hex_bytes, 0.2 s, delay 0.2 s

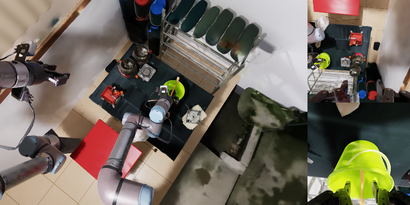R 114 1186 330, 33 74 59, -89 3 46, 45. L -359 688 277, 24 88 40, -85 0 52, 60. Camera 1299, 0 98 22, 100 0 0

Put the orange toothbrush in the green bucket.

8038008048008008007D28008008008008008004FB
